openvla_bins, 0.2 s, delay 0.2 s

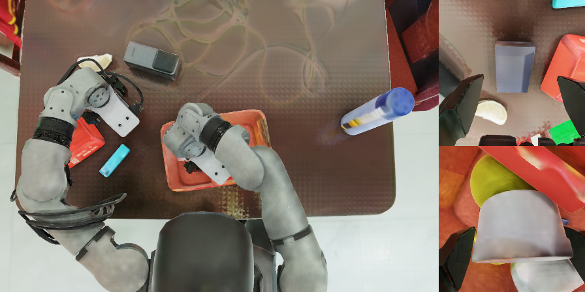R -11 15 790, 35 16 92, -70 70 14, 82. L -246 -86 773, -8 12 99, -70 70 -15, 74. Camera 849, 1 -12 -99

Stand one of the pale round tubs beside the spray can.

128 128 128 128 128 128 255 128 128 128 128 128 128 229
